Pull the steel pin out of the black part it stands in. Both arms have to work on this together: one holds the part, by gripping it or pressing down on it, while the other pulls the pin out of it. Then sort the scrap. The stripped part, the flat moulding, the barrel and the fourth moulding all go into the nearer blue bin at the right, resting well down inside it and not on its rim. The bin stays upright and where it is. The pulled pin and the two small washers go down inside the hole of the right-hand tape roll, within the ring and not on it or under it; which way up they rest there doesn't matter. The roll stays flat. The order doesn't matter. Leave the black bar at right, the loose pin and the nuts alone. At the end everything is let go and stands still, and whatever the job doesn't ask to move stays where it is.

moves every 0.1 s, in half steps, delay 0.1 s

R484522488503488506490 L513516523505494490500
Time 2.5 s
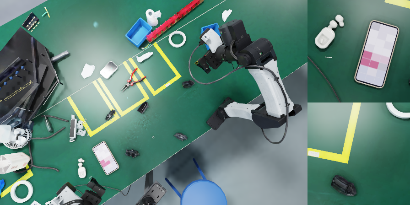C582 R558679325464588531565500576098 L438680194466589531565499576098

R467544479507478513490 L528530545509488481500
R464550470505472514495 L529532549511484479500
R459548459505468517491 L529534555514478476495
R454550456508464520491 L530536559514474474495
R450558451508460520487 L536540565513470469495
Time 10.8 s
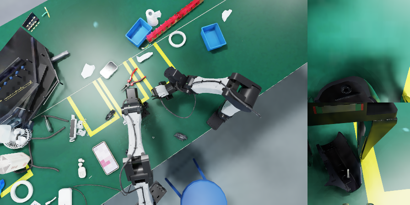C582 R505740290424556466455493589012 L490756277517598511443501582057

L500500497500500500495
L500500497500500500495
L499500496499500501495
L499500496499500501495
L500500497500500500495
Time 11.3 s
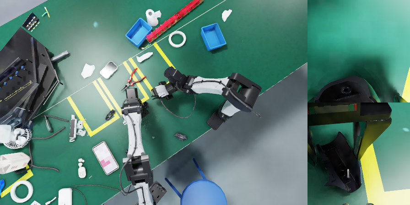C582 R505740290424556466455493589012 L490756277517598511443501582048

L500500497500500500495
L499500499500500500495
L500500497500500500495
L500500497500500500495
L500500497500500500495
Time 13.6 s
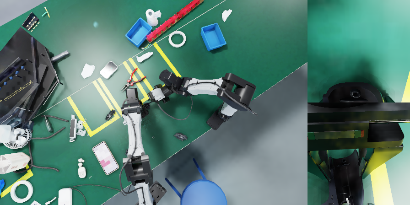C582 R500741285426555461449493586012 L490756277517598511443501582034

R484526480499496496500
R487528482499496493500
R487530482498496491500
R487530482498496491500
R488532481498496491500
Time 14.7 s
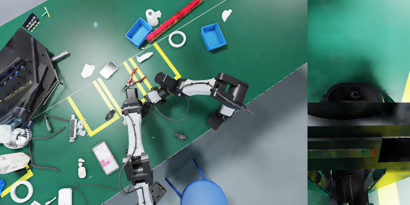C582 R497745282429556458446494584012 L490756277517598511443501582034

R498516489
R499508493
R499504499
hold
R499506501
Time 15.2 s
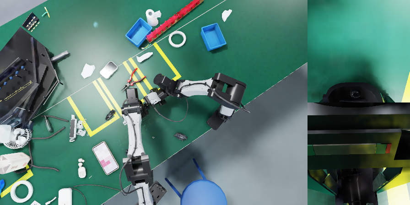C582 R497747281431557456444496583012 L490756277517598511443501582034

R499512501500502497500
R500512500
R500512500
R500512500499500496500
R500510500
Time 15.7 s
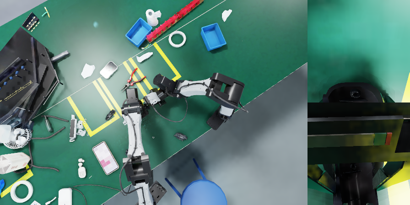C582 R497749281431558457445497584012 L490756277517598511443501582034

R500506500
R503504500
R504504499
R504504499
R504504499
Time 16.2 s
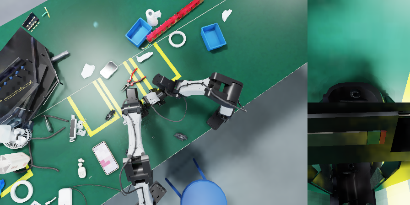C582 R496749281432559457445498584012 L490756277517598511443501582034

R504504499
hold
hold
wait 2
R501502499500500500488 L499506501500500500490
R501502499500500500489 L499514501497500500490
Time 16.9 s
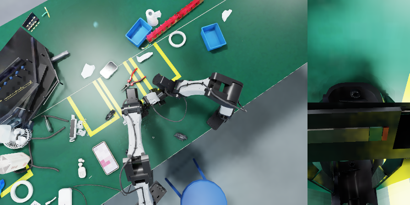C582 R496750281432559457445498584006 L490756277517598511443501582034

L500516500
L499518501
R503498500 L499518501
R501492501501500501500 L499518501
R501488501501500504500 L499518501
R501482501 L499518501
R501478501503500506500 L499518501
R501474501504500507500 L499518501
R503470500505500509500 L499518501
R503464500504500510500 L500518500
R501460499504498510500 L500518497
R500456497502498511500 L499518496
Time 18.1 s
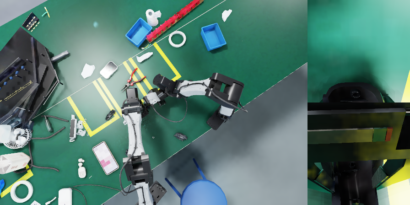C582 R497749281432560458446497584000 L490756277518598511444501583034

R497456497502498511500 L497518494
R499458496501496513500 L496518493
R496458496501496513500 L496518493
R497458494501496513500 L496516493
R496458496501496513500 L496516493
R496458496501496513500 L496516493
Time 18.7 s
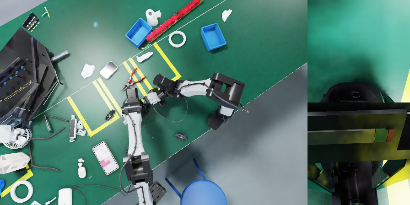C582 R497749282431560459446496584000 L491756278519598511444501583034

R495460494500496511500 L496518493
R493464495500496511500 L496516493494500503490
R497492497 L495516491494500503490
R501516501 L496516493
R503520503 L496516493
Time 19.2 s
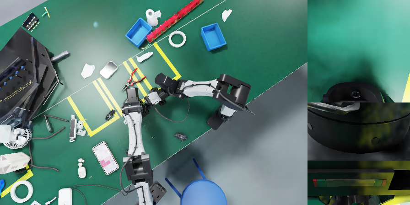C582 R496742281428555457445492583000 L491756278519598511444501583034

R501518504 L496516493
R503518503 L496516493
R501516504 L496516493
R501510504 L495516491
R500506503 L495516491
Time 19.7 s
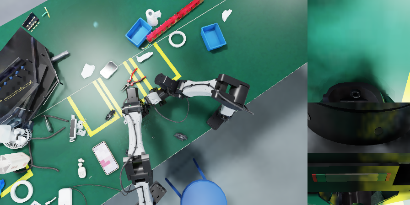C582 R497743281429555457445493583000 L491756278519598511444501583034

R500504503 L496516493
L495516491
R529480525503510503500 L496516493
R559456549505520509500 L496516493
R570442555507522513500 L495516491
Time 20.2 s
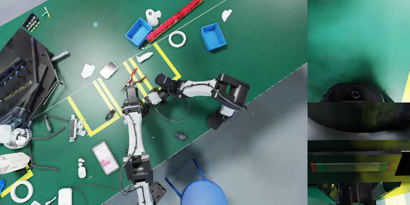C582 R499744282428557459447494584000 L491756278519598511444501583034

R559434555508522517500 L496516493
R537460528505512512500 L496516493
R521480511503506506500 L495516491
R508490503 L495516491
R506488503 L495516491
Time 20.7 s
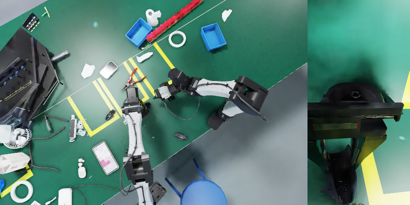C582 R507736289421553469456488589000 L491756278519598511444501583034

R506488503 L495516491
R506488503 L496516493
R504490504 L496516493
R501492504 L495516491
R503496503 L495516491
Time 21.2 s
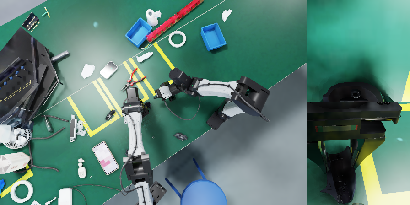C582 R508735289420552469457487589000 L491756278519598511444501583034

L495516491
L495516491
L496516493
L495516491
R506502521500508492500 L495516491496500504514
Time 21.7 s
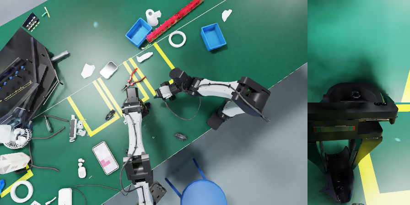C582 R508735290420552470457486589000 L491756278519598511444501583034

R514504542499518484500 L495516491496500504514
R517498569502526479500 L495516491494500503510
R500500500500500500500 L500500500500500500500
R500500500500500500500
R506508489496498496500
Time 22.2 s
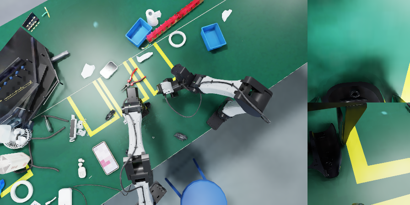C582 R512737295423558476464491593000 L491756278518598511444501583047

R507510490495498494500
R499502493
R499500490
R505502514498506491500 L499478499503500500500
R511502536498514483500 L500456500508500500500
R513496567502524479500 L496426501515498502500
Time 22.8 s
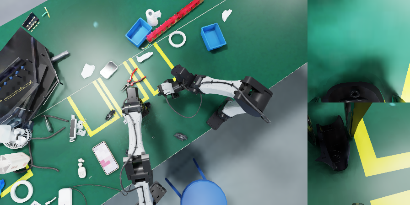C582 R514740294426562474465498594000 L491756278518598511444501583047

R506484592509530478500 L493400498520498504500
R509484601510532475500 L482384481521502505500
R510490602508530471500 L472376469521506508500
R511496604508530468500 L458396449514510509508
R514504604506528465500 L452418436508514512508
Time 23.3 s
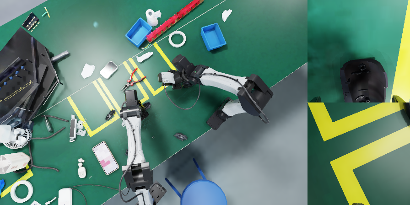C582 R519738309436576486483503598000 L489747274516598515445496583049

R518506603504526463500 L451438423501516513508
R520506604504526463500 L451442423501518513505
R518506603504522463500 L452440424502518511506
R520506604506522462500 L451438426502518511500
R521506603506520462500 L452440424502518511507
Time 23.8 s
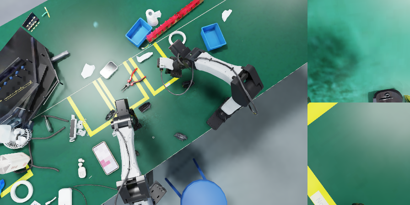C582 R524738326457590493501508600000 L479741260511599509452498588061

R524506603506518462500 L452444424504518513505
R524508603504516463500 L452446422502518511507
R524510603504516463500 L454446420502518511505
R527510603506514468500 L454448420502516511509
R528510602507514469500 L454448420502516511507
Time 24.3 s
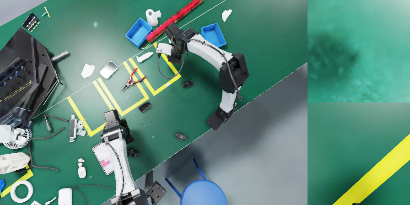C582 R529737344479598495514508599000 L469737245506600503459500591073

R529510599507514472500 L455450419502514511500
R529512599511514482500 L455452419502514511507
R527514597512516492500 L457454418500514511507
R530512595510518496500 L457454420500512511500
R530514592510516499500 L457456420500512511507
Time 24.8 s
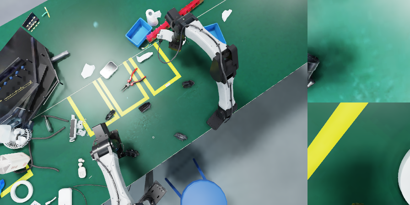C582 R534737363489599502525501597000 L459733229502600498465502594084

R528520589508516500500 L457456418500510511507
R526522587508514500500 L458458416500510511500
R520544569503512497500 L458458416500508511507
R514568547496508493500 L458460416498508510506
R509584533492504491500 L459460418498508510500
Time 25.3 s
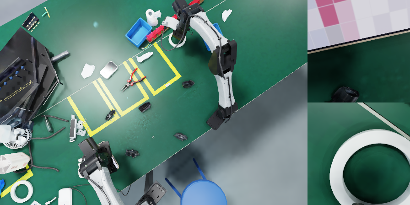C582 R539739379487599508535497594000 L449729214498600494467505594096

R505574520492502491500 L462462418501498510500
R507558513493502493500 L464462416504488510500
R505542512497502494500 L465462418507480510500
R504532510 L468464424507478510500
R505532509497502494500 L472466428507478510500
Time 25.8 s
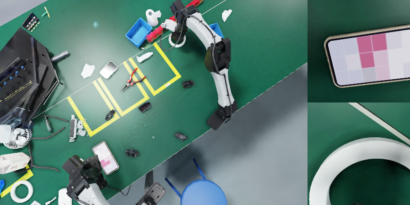C582 R539749381490599504536500593000 L439725199495600493458505591097

R507532507497502494500 L488472451505486509500
R507530507497502494500 L501476472505494509500
R507524507497502494518 L510478488505500506500
R507522507499502496518 L510478491505500506500
R507522507499502496512 L507478490505500506500
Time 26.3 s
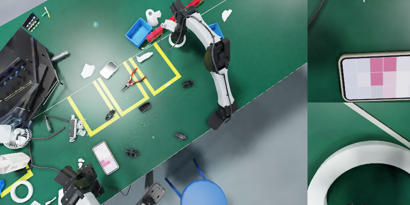C582 R539750381490599503536500593012 L435724192494600493451504587097

R505522506 L507478490505500506500
R505520506 L507482493504500504500
R504512504 L507490496
R501494504 L504498499
R498482504504500502500
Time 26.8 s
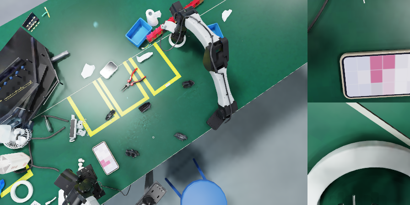C582 R540753382492600502536501593018 L436721191491599494451501587097

R499466501506500503500
R499456499506500503500
R499446499507500505500
R499446499508500506500
R497436503511500506511
R499434499511500506511
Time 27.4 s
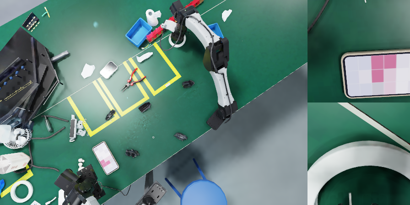C582 R540751382492600504536500593021 L436721191492599494451501587097

R499438499510500505505
R500442497508500506500
R500446497508500506500
R500444494508500506500
R500444494508500506500
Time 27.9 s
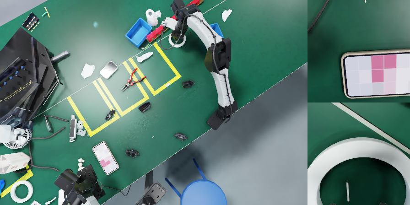C582 R540747383490599507537497593028 L436721191492599494451501587097

R499452496507500505500
R499460496506500503500
R500464494
R499464496506500503500
R499464496504500504500
R500466494
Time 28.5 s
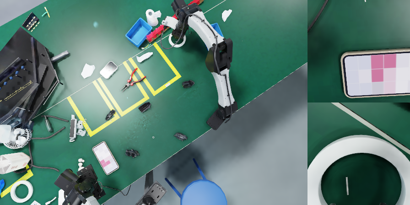C582 R540744383490599508537496593028 L436721191492600495451501587097

R500470494
R500480494
R499494496
R499506496
R499508496
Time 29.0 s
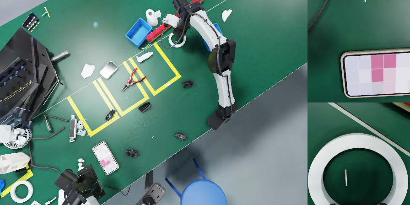C582 R540739383488599511537494593028 L436721191492600495451501587097

R499506496
R499506496
R499506499
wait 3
R493502495
R472502482500496500500
R442502455499490499500
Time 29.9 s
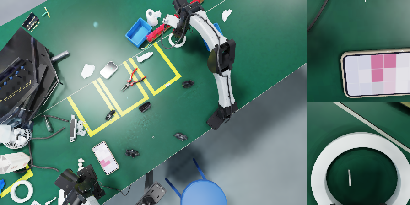C582 R540740382488599510537495593028 L436721191492600495451501587097

R408498427500486500500
R371492393501478501500
R353482364503476503500
R352476340503474503500
R359478317503474503500
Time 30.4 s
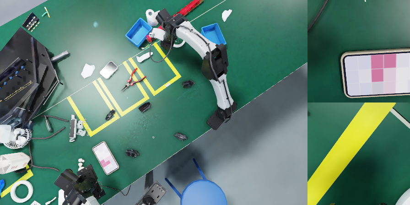C582 R520742362488599505525499597028 L436721191492600495451501587097

R370482294503474500500
R387486275503474500500
R409488263503474500500
R436488257503474500500
R463490256504474502500
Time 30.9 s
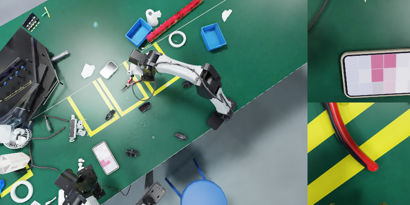C582 R496741315488599499500501600028 L436721191492600495451501587097

R487492262504474502500
R509492274504476502500
R528494292503478503500
R543496316503480503500
R552496341503482503500
